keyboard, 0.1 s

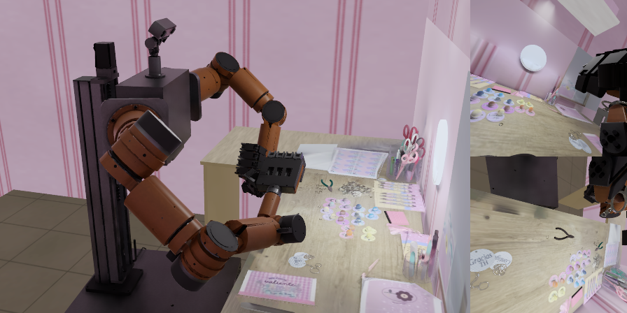R 141 666 1564, 5 81 59, -79 39 -47, 44, tips -97 -74 148, -100 -120 152, -75 -137 150, -37 -90 43, -19 -109 34. L 123 656 1576, 73 9 -67, -20 -92 -34, 0, tips -100 87 135, -84 95 131, -44 81 109, -37 91 42, -18 109 34. Base. Camera 856, 0 34 94, 100 0 0

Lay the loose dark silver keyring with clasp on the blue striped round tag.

R> f1 w1 x1
